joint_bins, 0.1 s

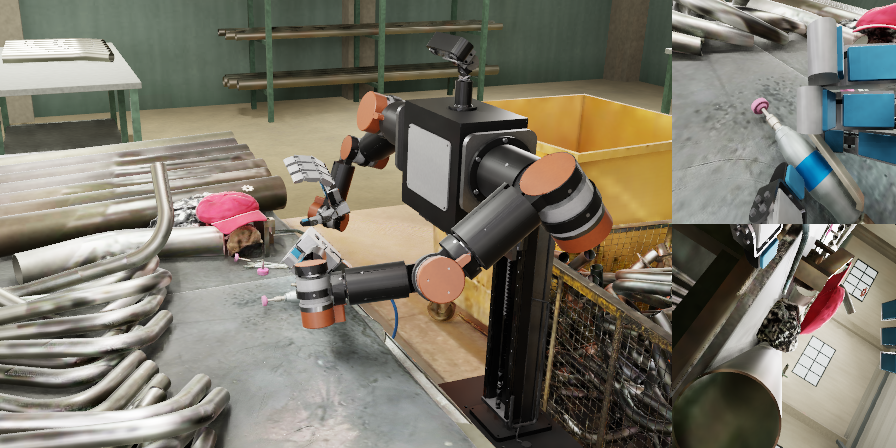R joints 108 -32 1 62 -133 -123 -40, 279 -488 56, 94 -2 -34, -34 2 -94, 142, tips -102 -34 150, -164 -200 127, -135 -219 125, -105 -237 123. L joints -142 -93 -63 33 -97 -94 -38, 448 68 36, 62 -21 -75, -7 -97 21, 0, tips -103 70 133, -96 110 133, -46 82 76, -23 99 66. Camera 944 1679 823, -32 -88 -34, -94 34 0

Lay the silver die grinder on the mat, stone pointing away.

128 128 128 128 128 128 128 254 128 128 128 128 128 128 128 128 128 128 128 128 128 128 128 127 128 128 129 0 128 128 128 128 128 128 128 128 128 128 128 128
